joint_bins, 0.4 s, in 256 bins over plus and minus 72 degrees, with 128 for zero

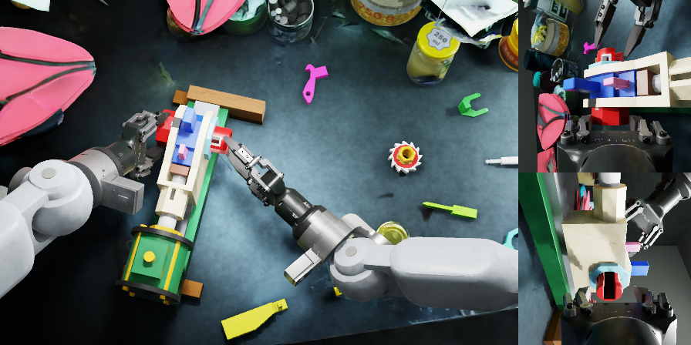R joints -33 49 -62 93 -31 -29 36, 505 -14 124, 84 54 -1, 1 0 100, 67. L joints -3 -35 71 -99 1 10 19, 561 81 126, 50 -53 -69, -64 32 -70, 56. Camera 91 33 1278, 30 -7 -95, -23 -97 0

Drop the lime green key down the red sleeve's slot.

132 105 146 170 144 113 89 76 128 128 128 128 128 128 128 38
